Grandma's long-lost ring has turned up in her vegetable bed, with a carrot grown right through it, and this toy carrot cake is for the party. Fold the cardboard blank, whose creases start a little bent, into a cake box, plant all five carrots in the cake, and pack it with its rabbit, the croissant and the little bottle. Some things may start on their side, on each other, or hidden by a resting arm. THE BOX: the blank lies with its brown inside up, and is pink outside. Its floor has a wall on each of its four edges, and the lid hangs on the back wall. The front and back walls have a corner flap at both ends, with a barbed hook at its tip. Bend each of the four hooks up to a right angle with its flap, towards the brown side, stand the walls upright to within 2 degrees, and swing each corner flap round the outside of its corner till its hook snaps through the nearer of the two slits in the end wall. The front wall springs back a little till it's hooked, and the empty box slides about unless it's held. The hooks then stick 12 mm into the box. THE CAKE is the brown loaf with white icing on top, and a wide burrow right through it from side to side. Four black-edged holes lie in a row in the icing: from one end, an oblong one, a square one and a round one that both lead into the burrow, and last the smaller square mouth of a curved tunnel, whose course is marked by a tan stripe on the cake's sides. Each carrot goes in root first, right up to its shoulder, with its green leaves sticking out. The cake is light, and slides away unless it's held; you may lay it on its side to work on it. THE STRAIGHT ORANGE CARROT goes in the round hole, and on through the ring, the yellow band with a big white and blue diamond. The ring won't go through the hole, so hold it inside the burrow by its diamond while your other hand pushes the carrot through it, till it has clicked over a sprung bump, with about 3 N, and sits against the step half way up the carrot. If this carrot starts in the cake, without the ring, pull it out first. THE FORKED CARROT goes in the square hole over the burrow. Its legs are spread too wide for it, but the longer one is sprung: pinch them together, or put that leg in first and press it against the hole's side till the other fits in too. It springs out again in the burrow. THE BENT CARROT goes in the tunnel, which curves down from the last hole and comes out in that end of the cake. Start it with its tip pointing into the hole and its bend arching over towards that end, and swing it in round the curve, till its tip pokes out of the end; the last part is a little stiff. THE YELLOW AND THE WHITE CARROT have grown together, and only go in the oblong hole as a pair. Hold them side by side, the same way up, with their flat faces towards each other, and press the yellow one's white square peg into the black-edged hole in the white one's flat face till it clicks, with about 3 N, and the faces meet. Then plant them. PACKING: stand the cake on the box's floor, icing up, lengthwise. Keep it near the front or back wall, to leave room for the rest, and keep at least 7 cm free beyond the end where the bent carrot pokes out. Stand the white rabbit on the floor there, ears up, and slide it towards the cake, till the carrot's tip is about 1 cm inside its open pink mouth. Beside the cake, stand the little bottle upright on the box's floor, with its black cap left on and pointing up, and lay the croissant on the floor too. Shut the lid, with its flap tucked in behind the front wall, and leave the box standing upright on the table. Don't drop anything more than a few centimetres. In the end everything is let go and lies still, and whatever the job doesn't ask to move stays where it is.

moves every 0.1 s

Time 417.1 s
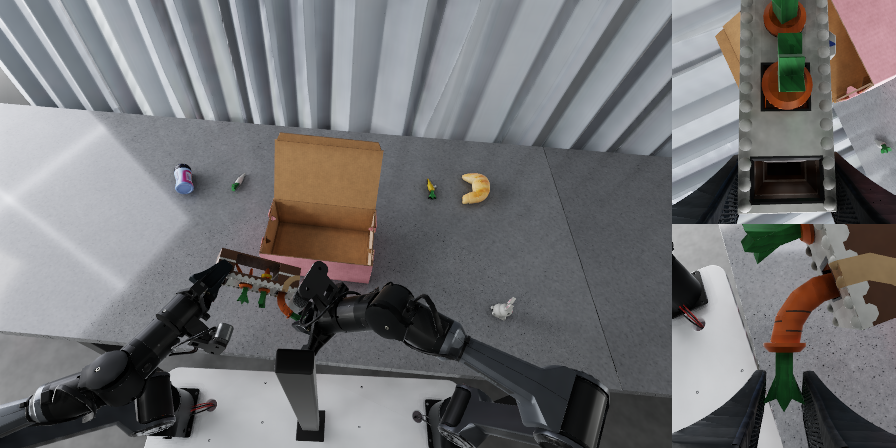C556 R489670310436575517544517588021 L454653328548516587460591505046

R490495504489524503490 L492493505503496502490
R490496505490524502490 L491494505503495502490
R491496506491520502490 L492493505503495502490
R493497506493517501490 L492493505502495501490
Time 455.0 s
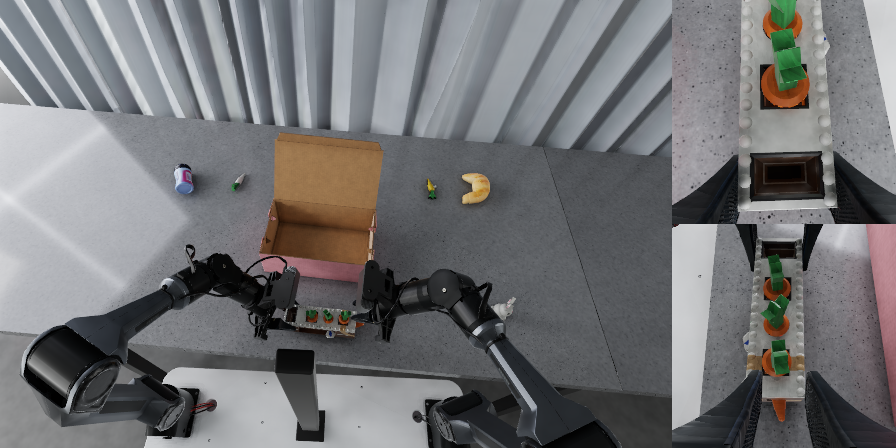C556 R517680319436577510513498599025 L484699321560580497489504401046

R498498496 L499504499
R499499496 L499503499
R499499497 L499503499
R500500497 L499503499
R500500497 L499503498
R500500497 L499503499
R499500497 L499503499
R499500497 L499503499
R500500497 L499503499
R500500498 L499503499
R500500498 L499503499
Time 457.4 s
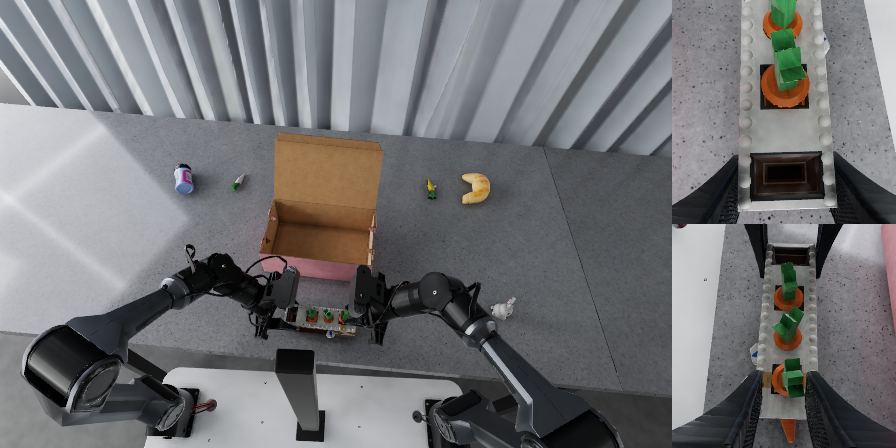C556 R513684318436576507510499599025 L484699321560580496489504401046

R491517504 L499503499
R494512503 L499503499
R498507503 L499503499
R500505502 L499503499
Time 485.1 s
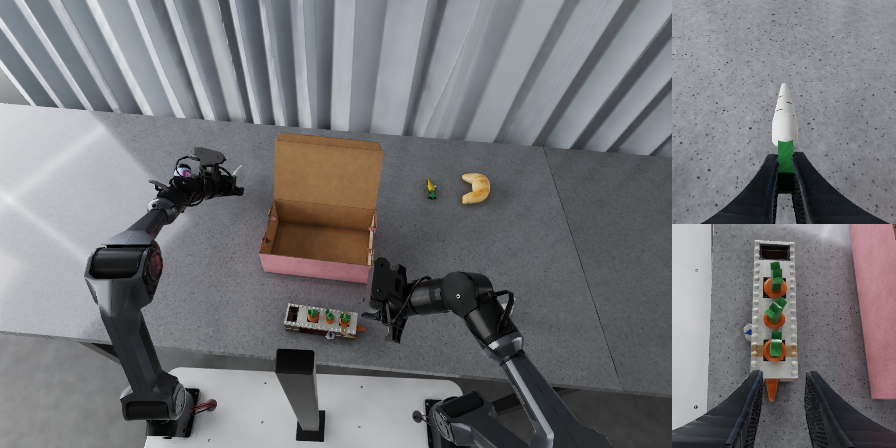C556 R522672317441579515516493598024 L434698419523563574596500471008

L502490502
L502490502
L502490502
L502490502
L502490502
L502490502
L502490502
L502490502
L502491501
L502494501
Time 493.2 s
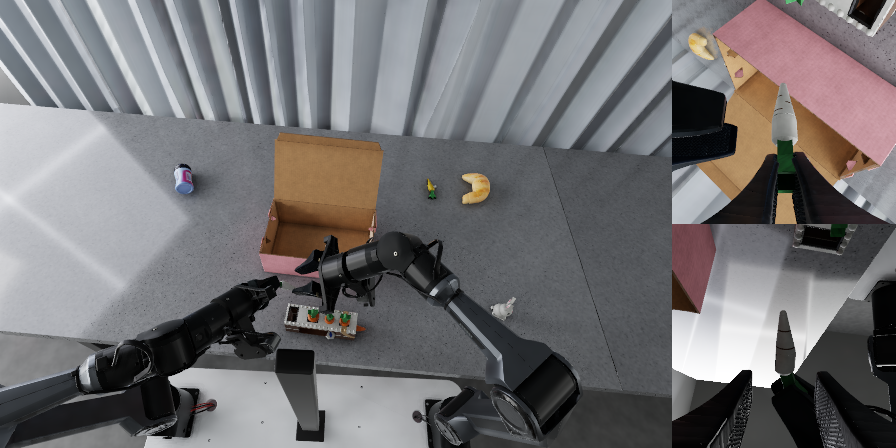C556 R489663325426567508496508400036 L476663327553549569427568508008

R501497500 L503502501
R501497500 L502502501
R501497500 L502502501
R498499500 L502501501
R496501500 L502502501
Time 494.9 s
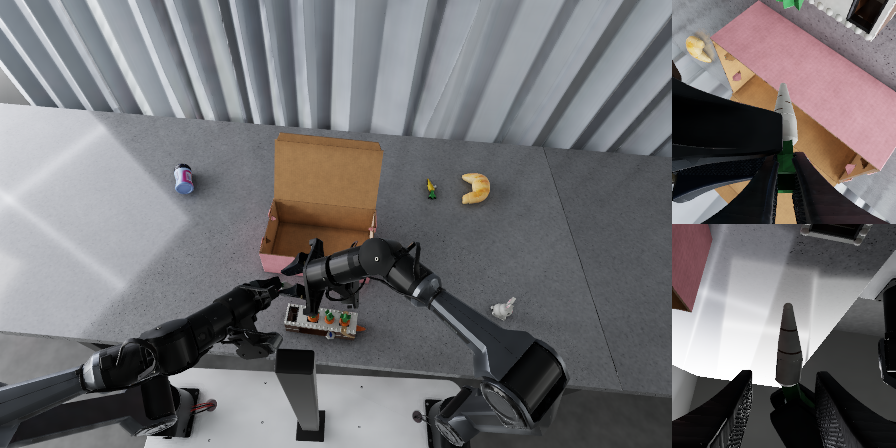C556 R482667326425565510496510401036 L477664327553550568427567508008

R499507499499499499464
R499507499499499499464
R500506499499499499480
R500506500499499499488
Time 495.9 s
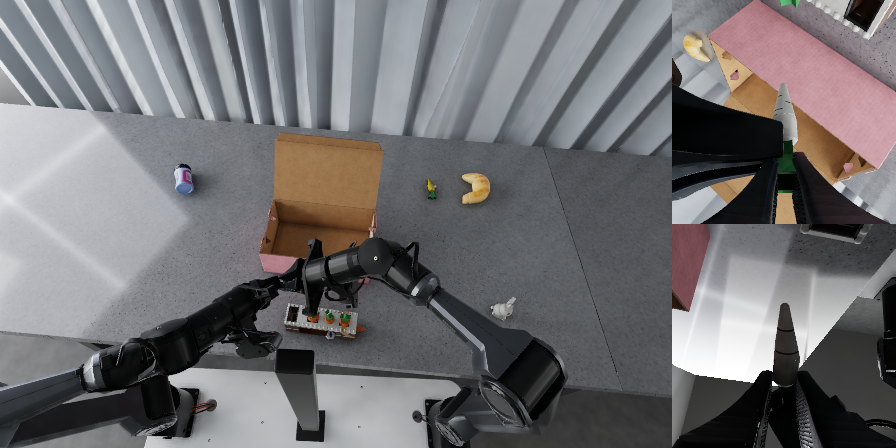C556 R481668326424565509497510401014 L477664327552550569426567507008

R501505499
R501505499
R501505499
R501504499
R501504499
R501504499
R501504499
R501504499
R501504499
R501504499
R501504499
R501504499
R501503499
R501504499
R501504499
R501504499
R501504499
R501504499
R501503499
R501503499
R501503499
R501503499
R501503499
R501503500
R501502500
R501502499500500499515
R501502500500500499515
R501502500500500499510
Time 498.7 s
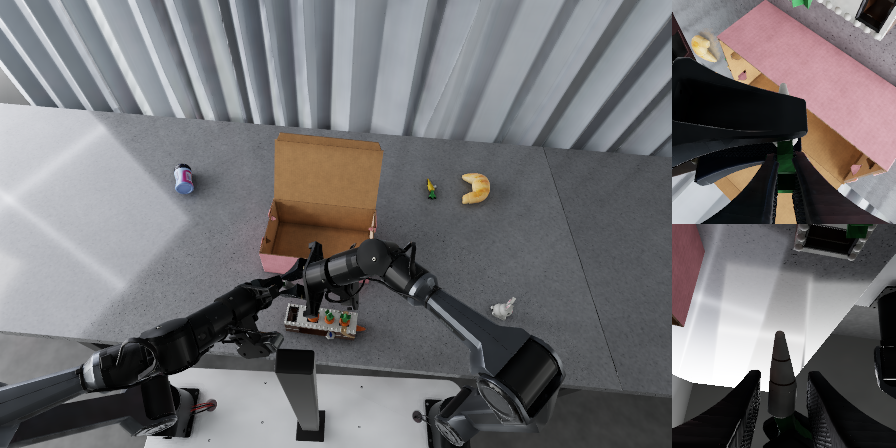C556 R482671326426567507497508400027 L478663327555549568428569509008

R499493500 L496503501
R498488501502500503500 L494505501
R498488501502500503500 L495505501
R498488501502501503500 L495505501
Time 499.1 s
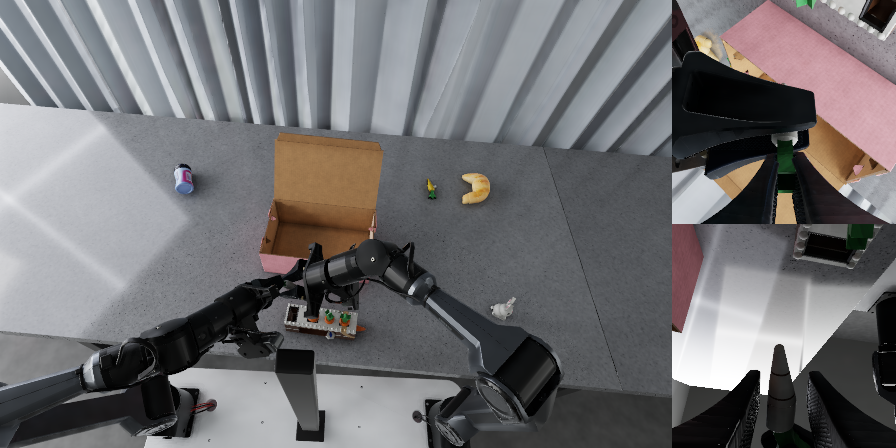C556 R482672326427568507498508400027 L478663327555548568428569509008

R498488501501501503500 L495505501
R499489501501501503500 L495505501
R500489501501501503500 L495505501
R499490501501501503500 L495505501
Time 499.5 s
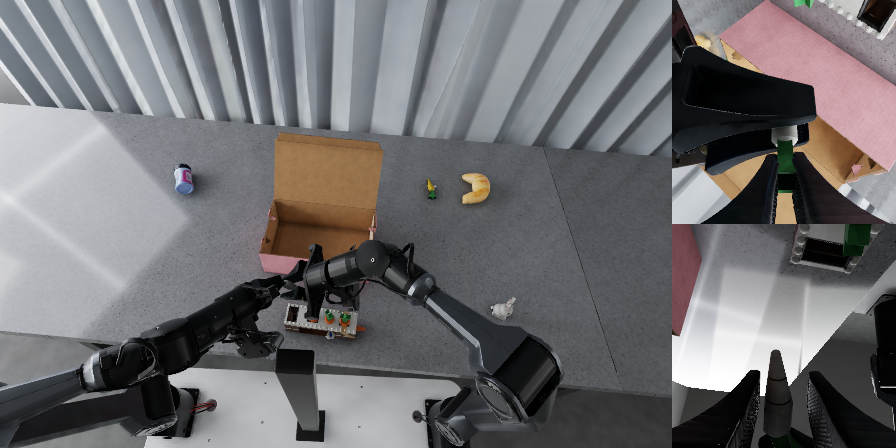C556 R483673326427568506499508400027 L478663327554549568428568508008

R498490502501501503500 L496504500
R496490503502502504500 L497503500
R495490503501502504500 L498503500
R495489503501502504500 L498502500
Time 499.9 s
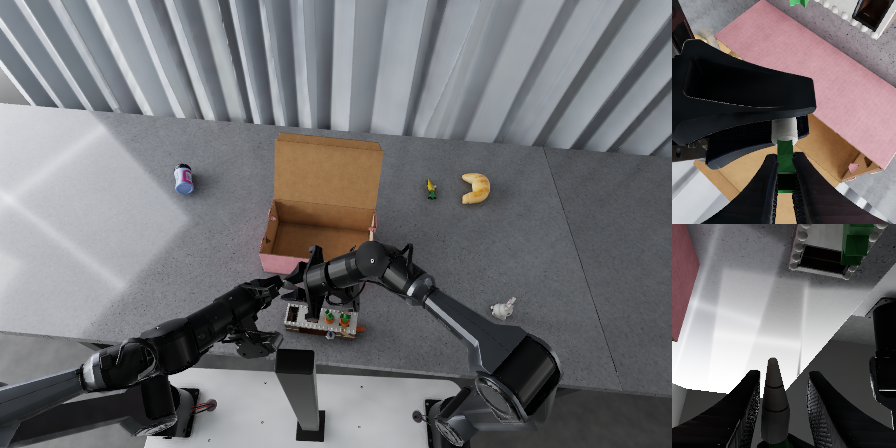C556 R483674325427568506499508400027 L478663327554549569427568508008

R494487503502502504500 L498502500
R495487503502502504500 L498502500
R495486503502502504500 L498502500
R496486502502501504500 L498502500
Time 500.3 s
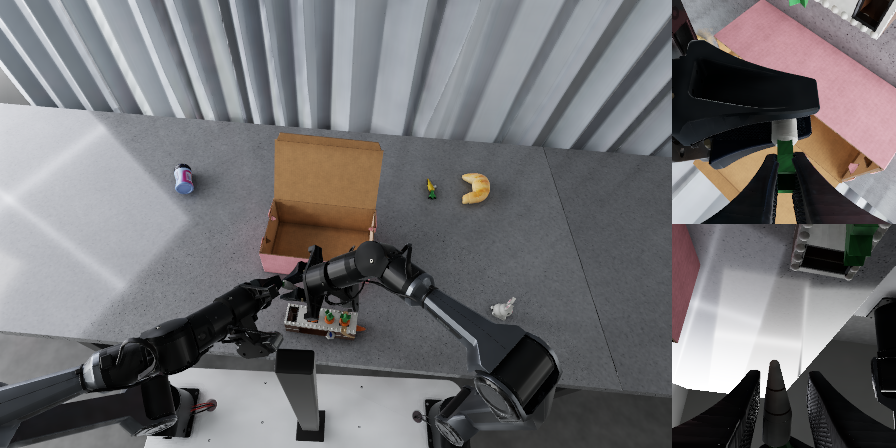C556 R482674326427568506499508400027 L478663327553549569427568508008

R496486502502501504500 L498502500
R496486502502501504500 L498502500
R496486502501502504500 L498502500
R496486502501502504500 L499502500
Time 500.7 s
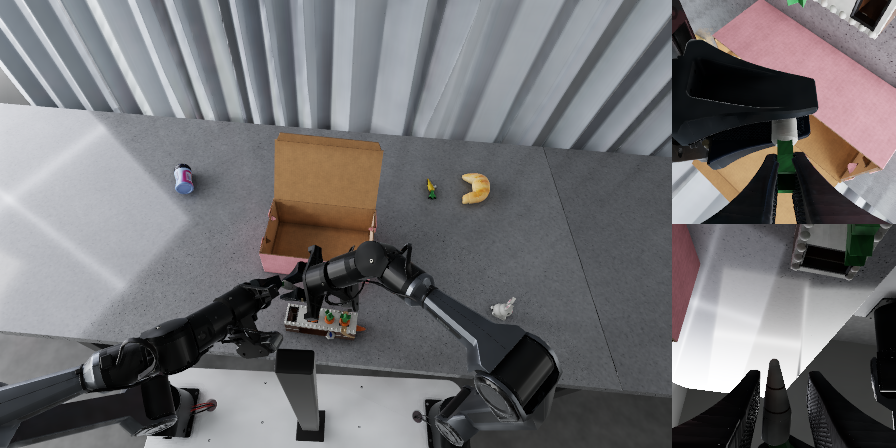C556 R482674326427568506499508400027 L477663327553550569427568508008

R496486502501502504500
R496486502501502504500
R496486502501502504500
R496486502501502504500
R496487502501502503500
R497489502502501503500
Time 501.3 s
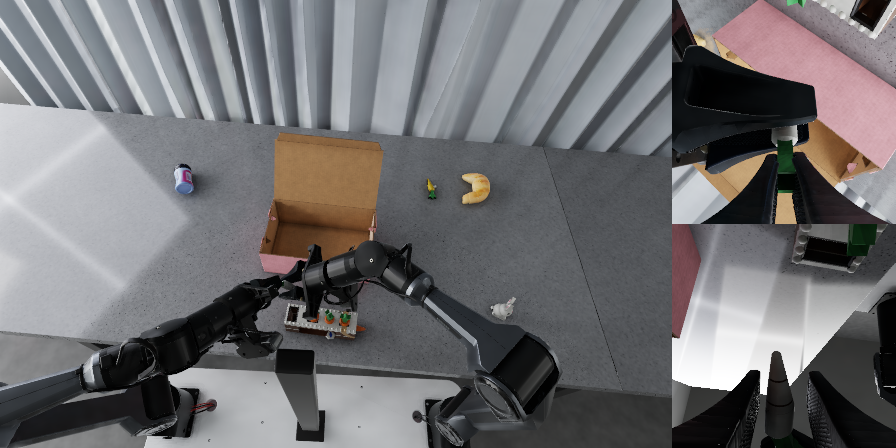C556 R482673326426567507498508400027 L477663327553550569427568508008

R498491501
R499492500
R500493500
R500493500
R500493500
R500493500
R500493500
R500493500
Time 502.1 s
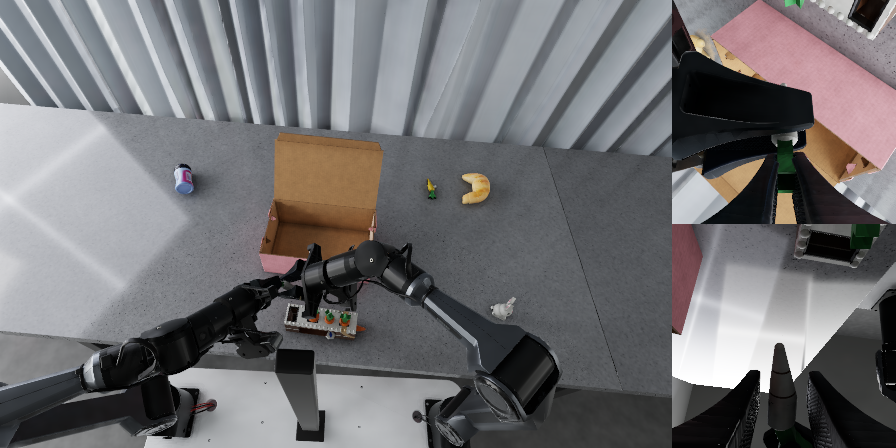C556 R481673326426567507497508400027 L477664327553550569427567508008

R500494500
R500495500
R499497500
R499497501
R499498501
R499498500
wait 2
R500498500
R501498500
R502497500
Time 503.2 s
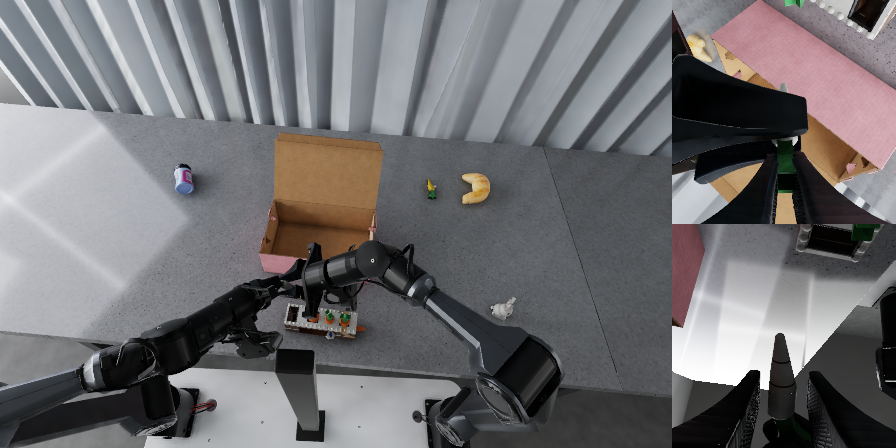C556 R481672326425566508497509400027 L477664327553550569427567508008

R502496500
R503497501
R503498501
R503498501
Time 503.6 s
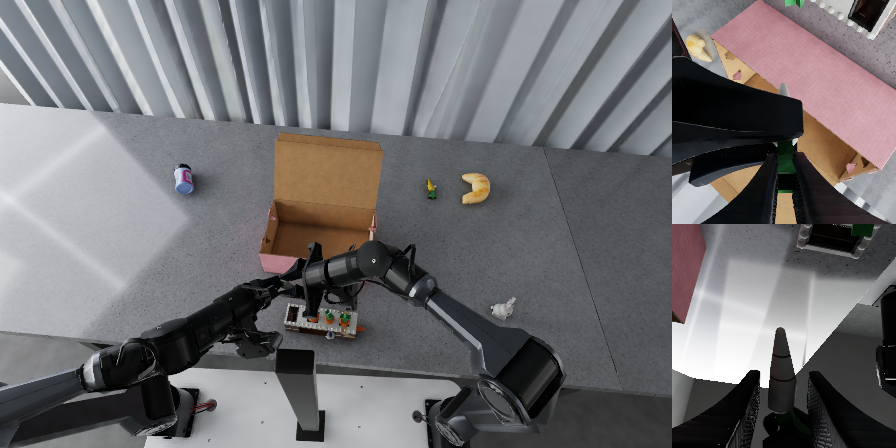C556 R482671326425566509497510401027 L477664327553550569427567507008

R502499501
R502499500499500499473
R502499500499500499473
R502500500499500499487
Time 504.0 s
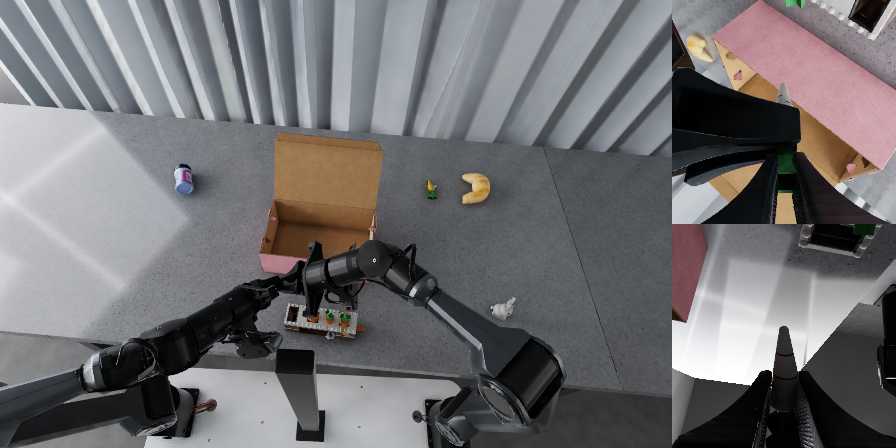C556 R482670326425565509497510401014 L477664327553550569427568508008

R502500500499500499487
R502500500499500499487
R502500500
R502500499
R502500500
hold
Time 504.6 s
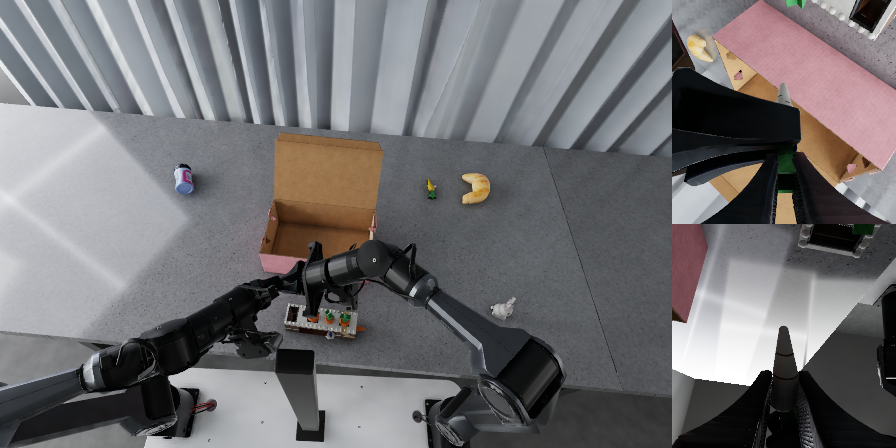C556 R482670326425566509497510401014 L477664327553550569427568508008

hold
hold
hold
hold
hold
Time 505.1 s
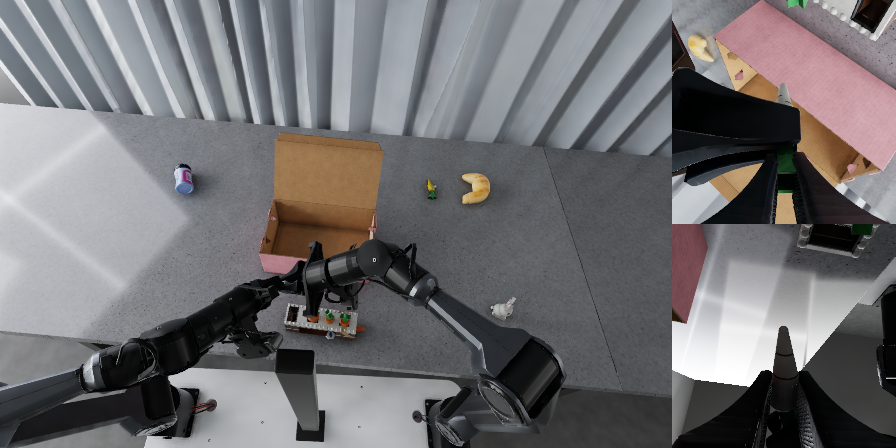C556 R482670326425566509497509400014 L477663327553550568427568508008

hold
L499500500500500500522
L499500500500500500522
L499500500500500500516
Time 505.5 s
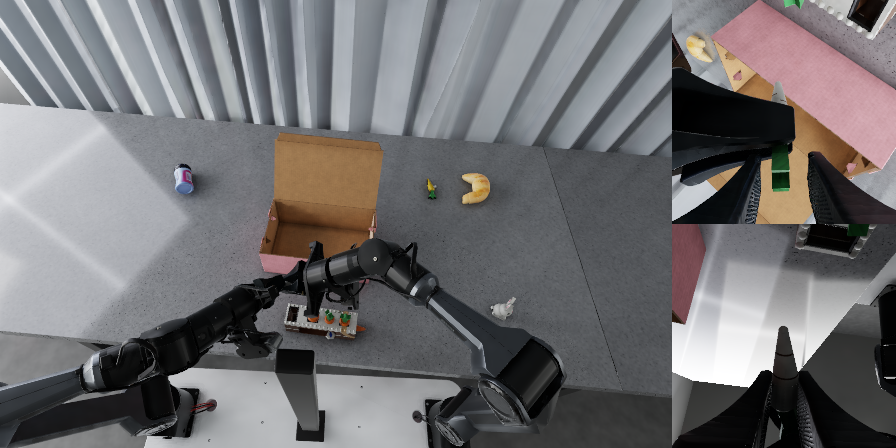C556 R482670326425566508497508400014 L477664327553550569426567508028

hold
hold
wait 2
L500498498
L499498497
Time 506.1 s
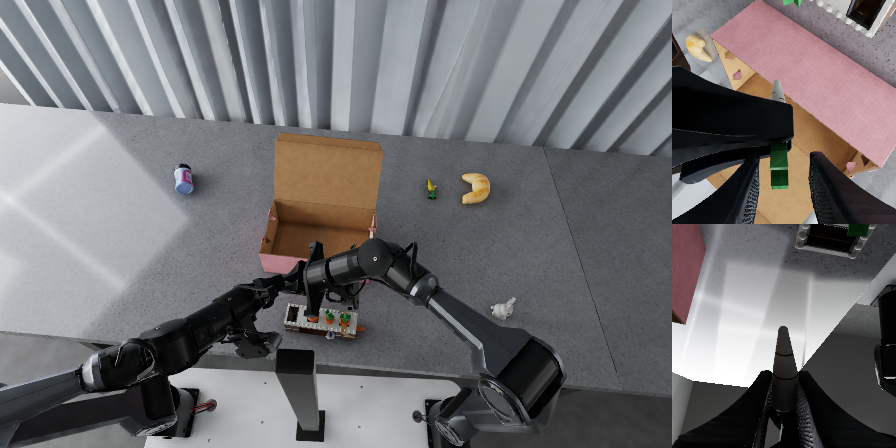C556 R482670326425566508497508400014 L477663327553549569427567508029

L493492488
L486486479
L485486478
L487485482
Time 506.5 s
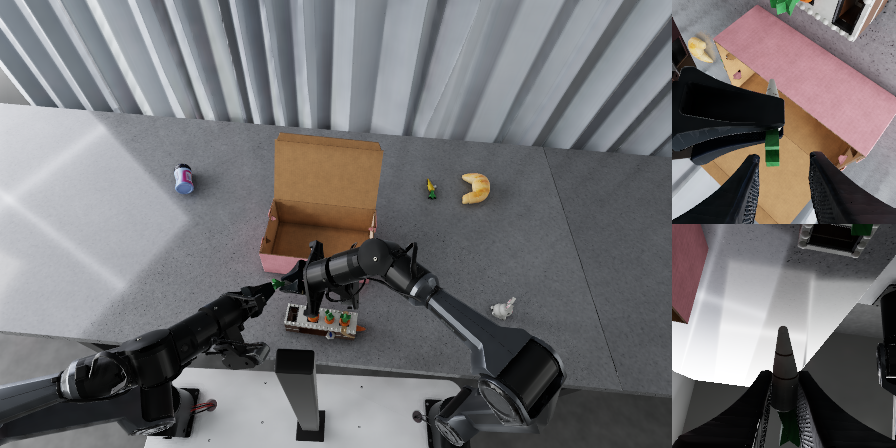C556 R482670326425566508497509400014 L472661321553550568426567508029

L493488490
L498491496
L501494500
L502494501
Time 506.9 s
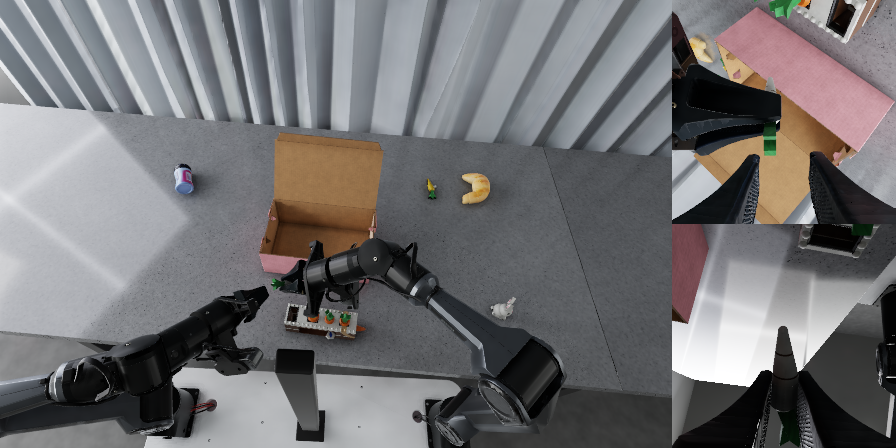C556 R482670326425566508497509400014 L470660319553551568427568507029

L502494502
L502494502
L502494501
L503494501
L502494502
L502494502
L503494502
L503494501
L503494501
L502495502
L502495502
L502494502
L503495501
L503495501
L502495501
L502495501
L503495502
L503495502
L502495502
L502495502
L503495502
R504501501504497499490 L499496503499496498520
R507501502508493497490 L494498506496493495520
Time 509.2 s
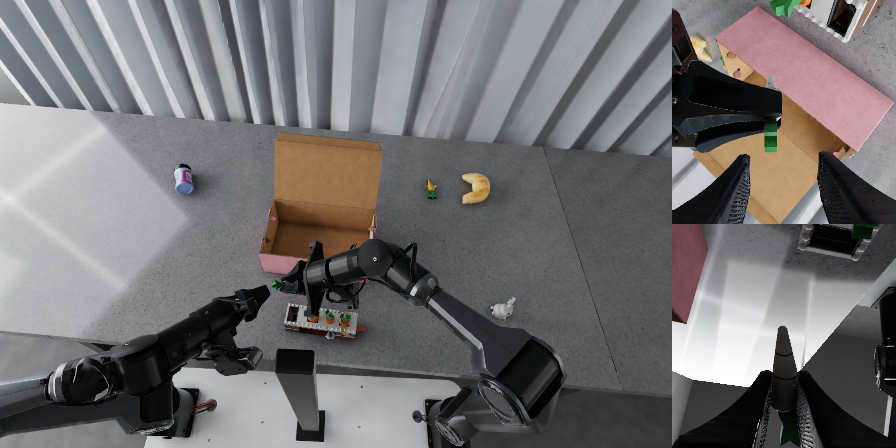C556 R482671326426566508499511401014 L470660320552551568427568505044

R517501506518485492490 L483502511489483489510
R526500509526479489490 L475506514483475483500
R533499511531473486490 L471508513479470478500
R537497511533470485490 L470508511478467476500
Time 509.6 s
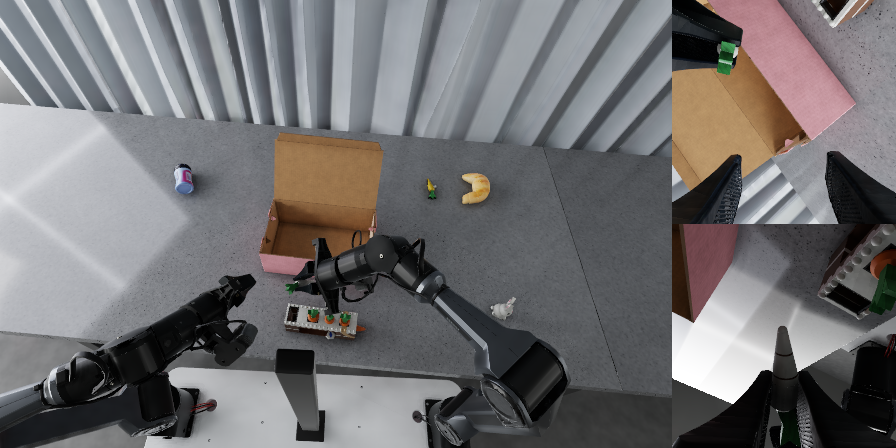C556 R490672329433573509525535410014 L461662324542556572443578472049

R539499511533468483490 L471509508478467474500
R540501510532466483490 L472508507479466472500
R541504510530465482490 L475506505481466471500
R542506509528464481490 L477505503482466470500
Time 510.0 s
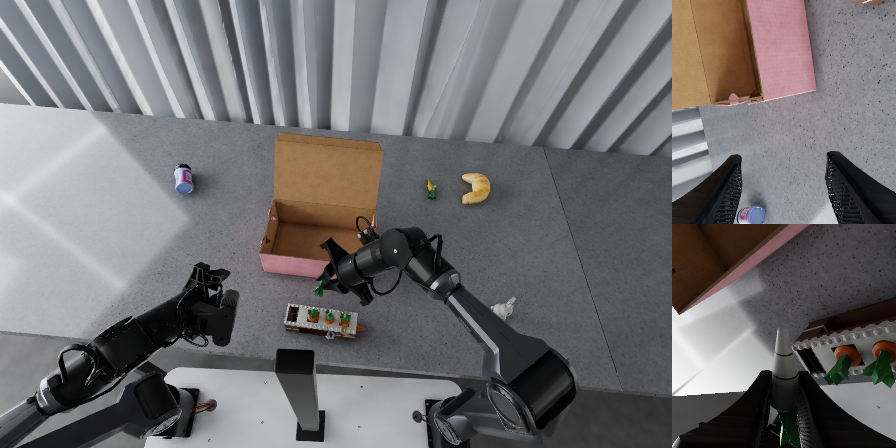C556 R503673332444582511563551442014 L450666326529563572485577439049

R543509509527463481490 L479504502483466469500
R544511508527463481490 L481503501484467468500
R545515507526462481490 L484501501486467467500
R546520505525462480490 L486499500487467466500
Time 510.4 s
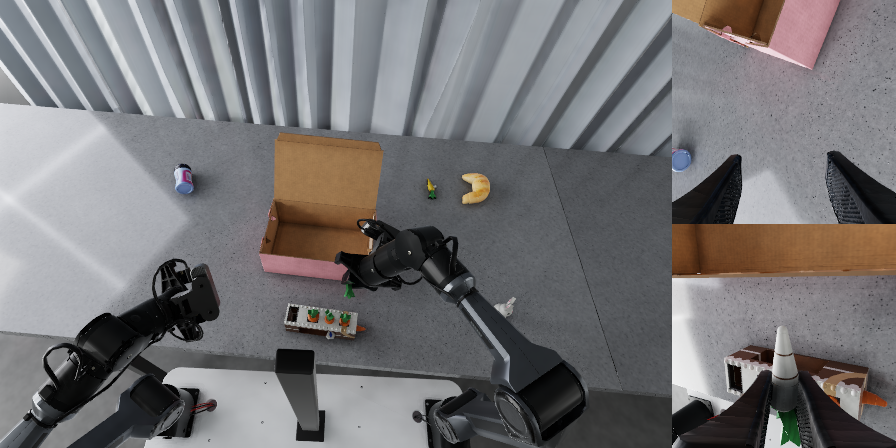C556 R516676333455588515588546491014 L441668325521567571536562430049

R547524503521460478490 L488497501489467465500
R548526503518459477490 L490496501490467465500
R548529502515459476490 L492493502492467464500
R549531500512458476490 L493491503493467463500
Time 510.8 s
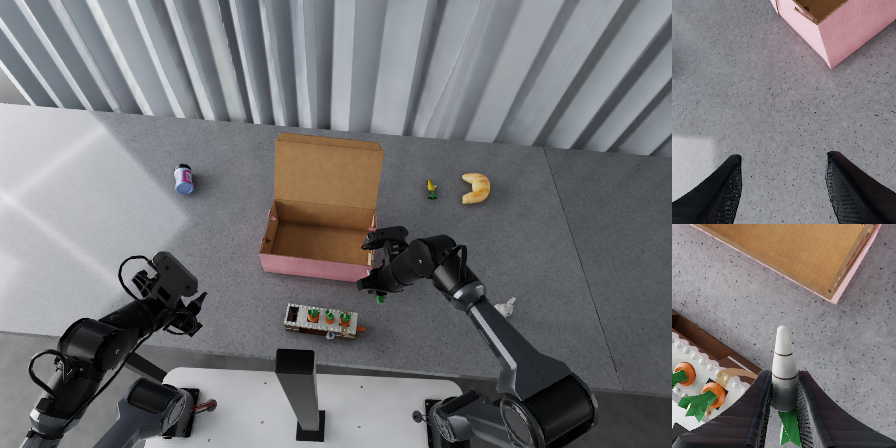C556 R529683333469594515589523540014 L436668324517569571579534448049

R550533498507457476490 L495489504496470465500
R550534498504457476490 L497487505497473468500
R550535496501457476490 L500488506499482476500
R551537493498457476490 L503490506500490484500
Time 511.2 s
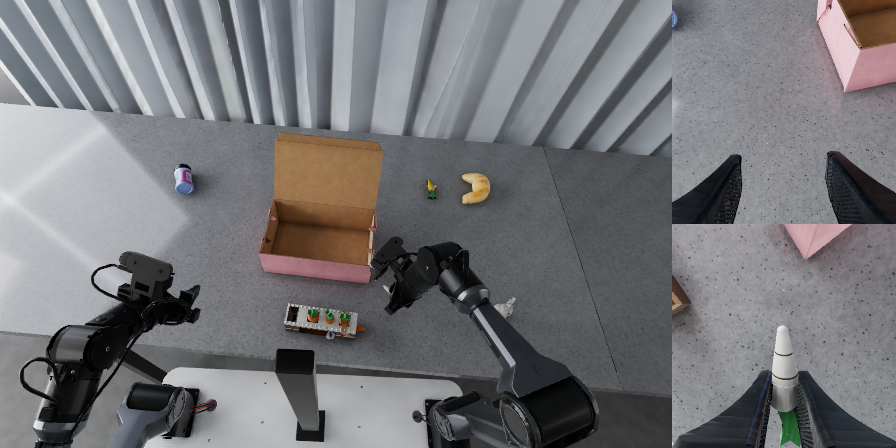C556 R543692332485598510561501579014 L433667324514568572596507474049

R544533494497464480490 L506491505502496490500
R537528495496471483490 L508492505502499493500
R524519497496483489490 L508492505502500495500
R516513497496492492490 L508493506502501495500
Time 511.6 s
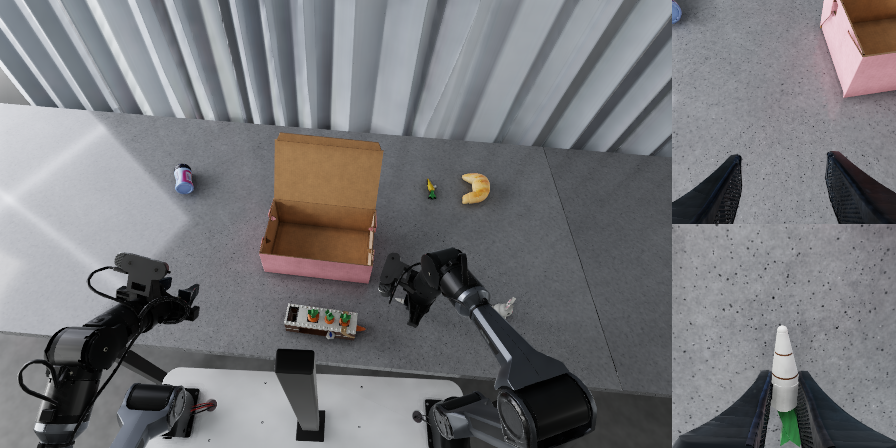C556 R551698330495600507534495594014 L433666324515568572597503477049

R512509497496497494490 L507493506502501496500
R511508497496499495490 L507493506502501496500
R510508497496500495490 L507493506502501496500
R510508497496500495490 L507493506502501496500
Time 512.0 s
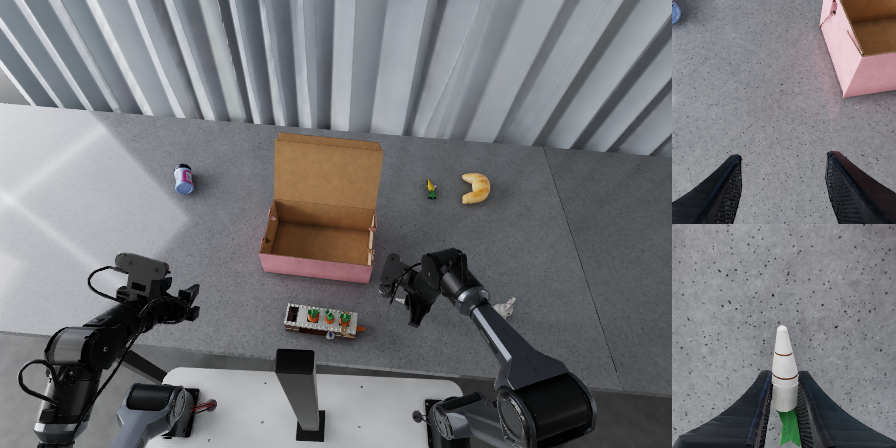C556 R551698330495600507533495594014 L433666324515568572597504476049

R510508497496500496490 L507493506502501496500
R510508497496500496490 L507493506502501496500
R509508496496501495490 L507493506502501496500
R509508496496501495490 L507493506502501496500
R509508496496501496490 L506493506502501497500
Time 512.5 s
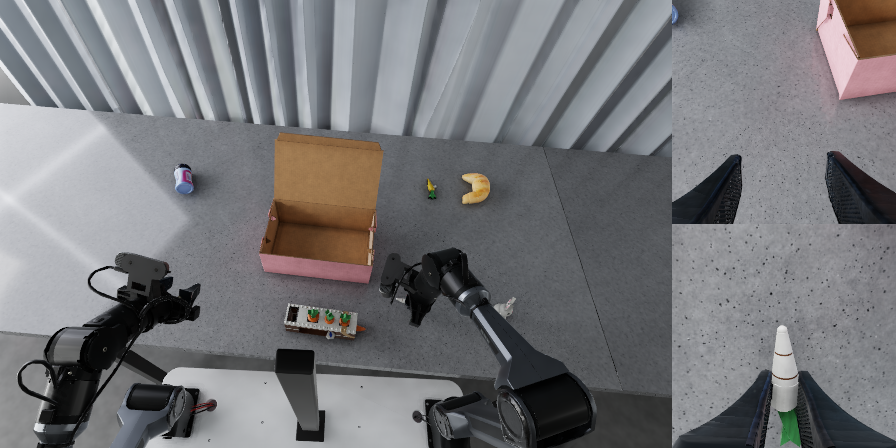C556 R551698331495600508533494594014 L434666324516567572597502476049

R509508496496500496490 L504495505502501498500
R508508496496500495490 L502497504
R508508496496500496490 L502499503
R508508496496501496490 L502499503
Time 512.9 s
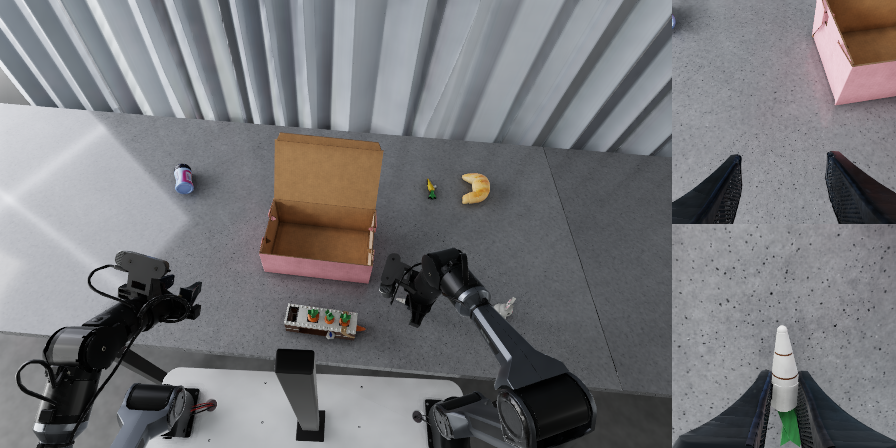C556 R551698331495600508533494594014 L434665324518566573597501475049

R509508496496500495490 L501499503
R509508496496500496490 L501499503
R508508496496500496490 L500500503
R509508496496501495490 L501499503
R509507496495501495490 L501500503
R508507496496501496490 L501500503
R508507496496500496490 L501499503
R508507496495500496490 L501500503
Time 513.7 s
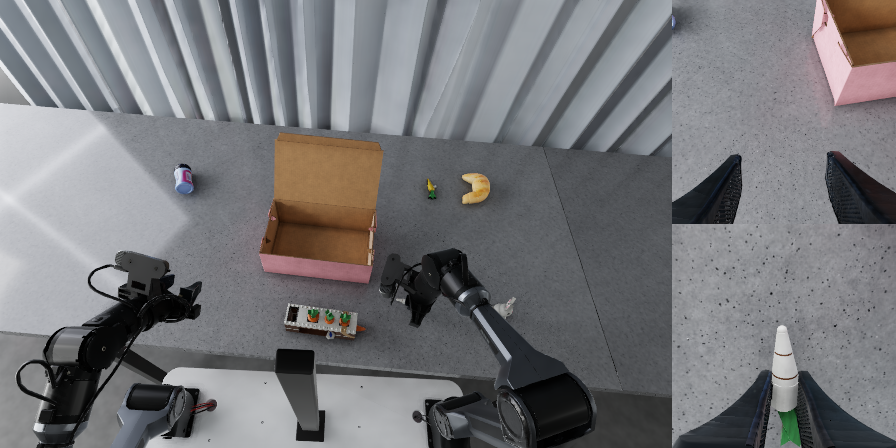C556 R551698331495600508533494594014 L434665324518566573597501475049

R508507496496500496490 L500500503
R509507496496501496490 L500500503
R509507496495501495490 L500500503
R508508496495501496490 L501500503
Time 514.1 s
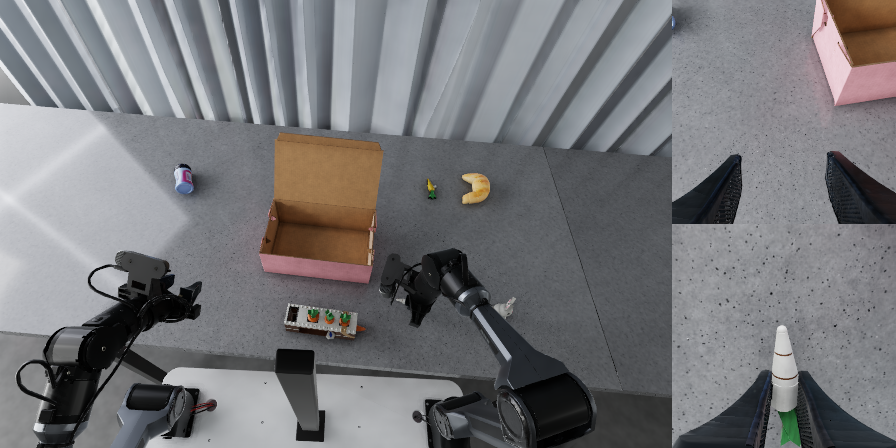C556 R551699331495600508533494594014 L434665324518566573597501475049

R508507496496501496490 L501500503
R509507496496500495490 L501500503
R508507496496500496490 L500500503
R508507496496500496490 L500500503
R508507496496501496490 L501500503
R508507496495501496490 L501500503
R509507496495501496490 L501500503
R509507496496500495490 L500500503
R508507496496500496490 L501500503
R508507496496501496490 L500500503
R508507496496501496490 L500500503
R511509495494501494490 L500500503
R513511494493501493490 L501500502
R514512493492501492490 L501500502
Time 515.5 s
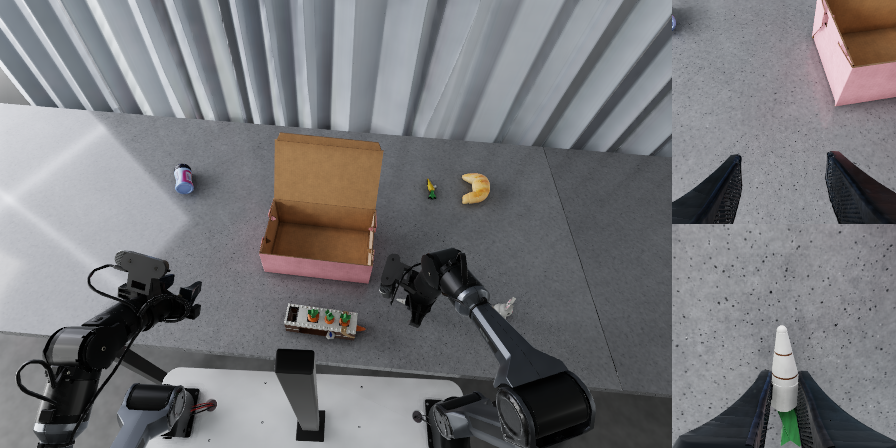C556 R552699331496600507533495594014 L434665324518566573597502475049

R516513492492501492490 L501500503
R514511492493501493490 L501500503
R512509493494501494490 L501500502
R511508493494501495490 L501500503
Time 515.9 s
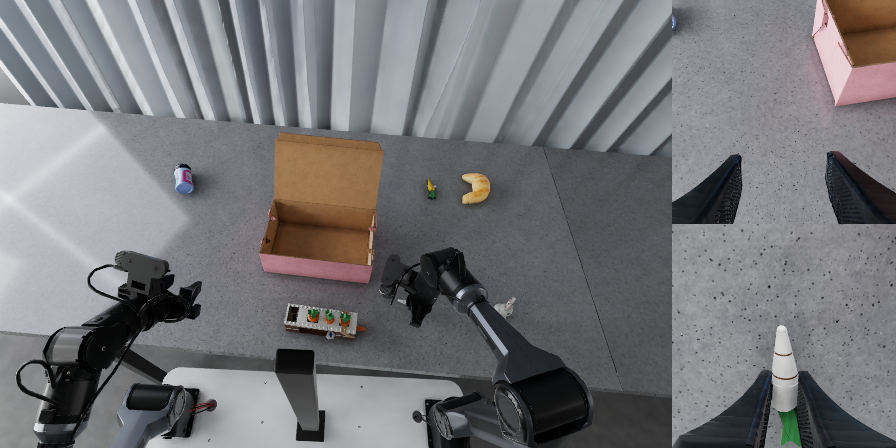C556 R552700331498600506533495594014 L434665324518566573597501475049

R511507494494501495490 L501500503
R507505495496501496490 L501500503
R504502496498501498490 L501500503
R504502497 L501500503
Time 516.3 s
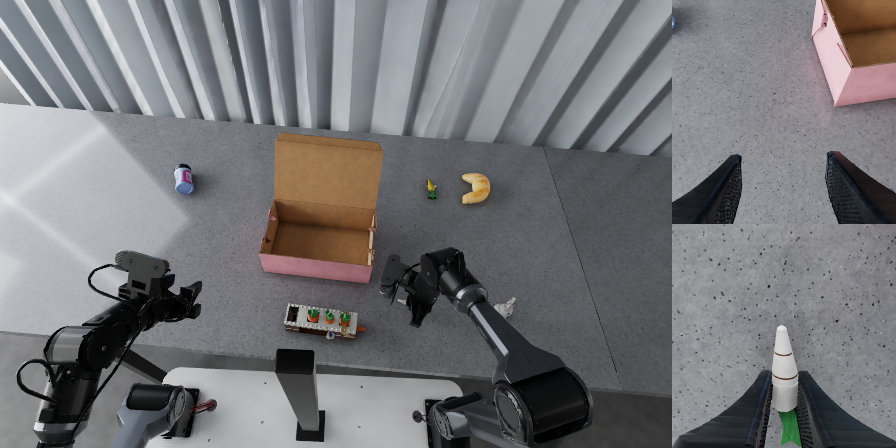C556 R552700331498600506533495594014 L435665325518566573597501475049

R504502496498500498490 L500500502
R505503496497500498490
R505503496497500497490
R506503496497500497490
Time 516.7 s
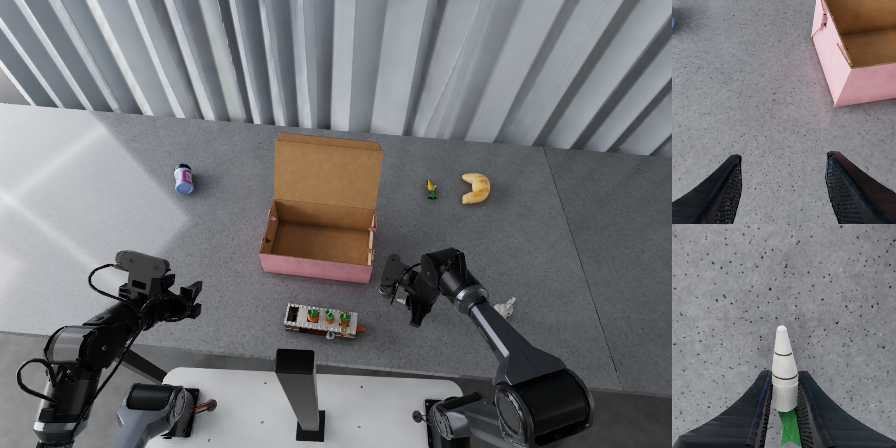C556 R552700331497600506533495594014 L435665325518566573597501475049

R506503496497500497490
R506504496497500497490
R506504496497500497490
R506503496497500497490
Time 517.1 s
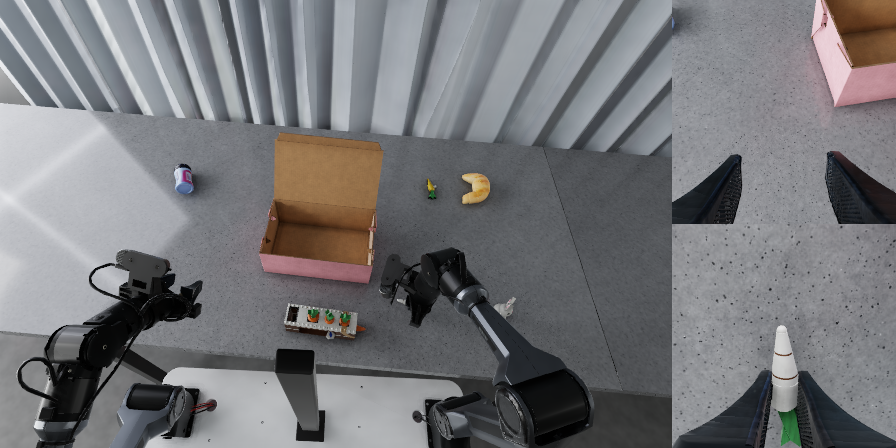C556 R552700331497600506533495594014 L435665325518566573597501475049

R507503496497500497490
R507504496497500497490
R507504496497500497490
R507504496497500497490
R507504496497500497490
R507504496497501497490
R507504496497501496490
R507504496497501496490
R507504496497501497490
R507504496497500497490
R506504496497500497490
R507504496497501496490
R507504496497501496490
R507504496497500497490
R507504496497500497490
R506504496497500497490
R507504496497500497490
R507504496497500496490
R507504496497500496490
R507504496497501497490
R507504496497501497490
R506504496497501497490
R507504496497501496490
R507504496497501496490
R507504496497500497490
R507504496497500497490
R506504496497500497490
R507504496497500496490
R509508495496500495490
R510511494495501494490
R511518493493501493490
R512524493492501491490
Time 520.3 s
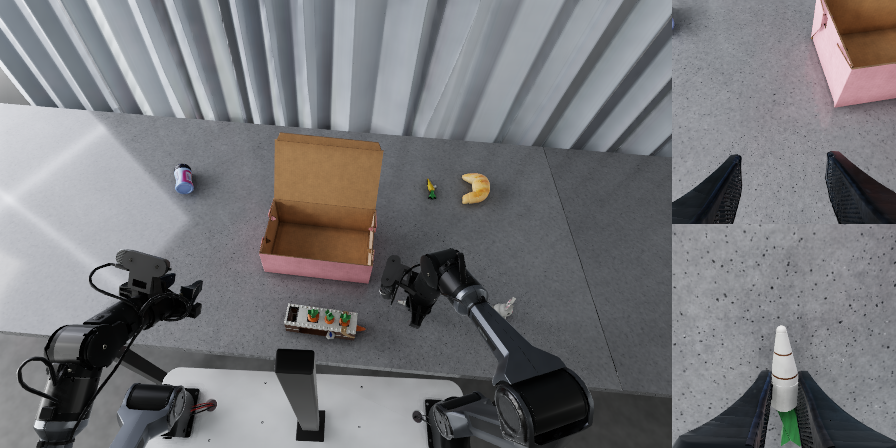C556 R552701330498600505534496594014 L435665325518566573597501475049

R512524494492500491490
R510521495493500492490
R509514495495500494490
R509510494495500495490
